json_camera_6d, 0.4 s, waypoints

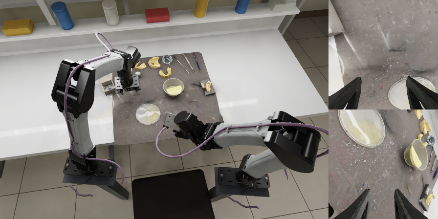R 59 45 879, -33 -27 90, 35 -92 -15, 31. L -167 -86 962, -3 41 91, 98 -15 10, 60. Camera 872, 1 -49 -87
{"right": {"position": [0.059, 0.045, 0.879], "rotation": [-0.876, -0.264, -0.405, 0.349, -0.925, -0.152], "gripper": 0.031}, "left": {"position": [-0.167, -0.086, 0.962], "rotation": [-0.181, -0.900, 0.397, 0.983, -0.153, 0.101], "gripper": 0.060}}

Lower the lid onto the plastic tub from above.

{"right": {"position": [-0.013, 0.114, 0.835], "rotation": [-0.983, -0.115, -0.143, 0.178, -0.784, -0.595], "gripper": 0.030}, "left": {"position": [-0.123, -0.074, 0.947], "rotation": [-0.200, -0.930, 0.309, 0.978, -0.171, 0.118], "gripper": 0.060}}
